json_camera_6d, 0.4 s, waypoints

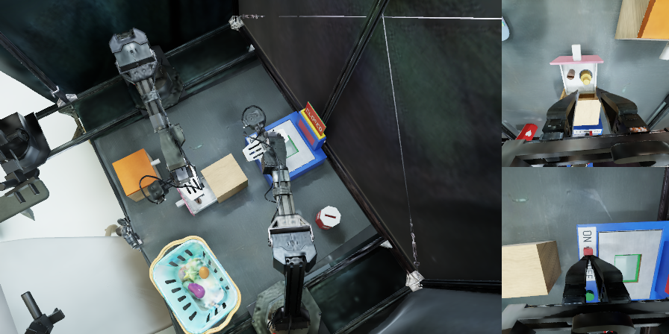R 32 -62 1177, -17 0 99, 87 -46 15, 0. L -185 58 1112, 0 30 95, -55 -79 25, 35. Camera 1193, 0 -30 -95
{"right": {"position": [0.032, -0.062, 1.177], "rotation": [-0.453, -0.888, -0.078, 0.875, -0.460, 0.153], "gripper": 0.000}, "left": {"position": [-0.185, 0.058, 1.112], "rotation": [-0.833, 0.527, -0.169, -0.553, -0.794, 0.253], "gripper": 0.035}}

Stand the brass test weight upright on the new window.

{"right": {"position": [0.030, -0.063, 1.177], "rotation": [-0.453, -0.888, -0.083, 0.874, -0.461, 0.155], "gripper": 0.000}, "left": {"position": [-0.185, 0.069, 1.150], "rotation": [-0.833, 0.527, -0.170, -0.554, -0.794, 0.252], "gripper": 0.036}}
